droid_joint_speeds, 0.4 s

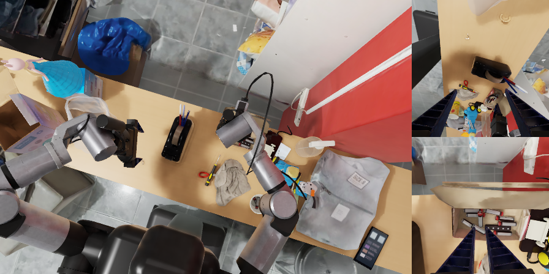R joints -85 -36 63 -69 -73 83 -39, 495 -99 83, 21 1 -98, 0 -100 -1, 20. L joints 16 138 29 -119 137 56 -49, 319 204 243, 5 -17 -98, 97 26 0, 92. Camera 307 -56 1338, 10 5 -99, 30 -95 -2

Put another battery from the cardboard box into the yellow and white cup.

[0.02, 0.04, 0.02, 0.06, 0.02, -0.05, -0.03, 0.81, 0.00, 0.00, 0.00, 0.00, 0.00, 0.00, 0.00, 0.10]
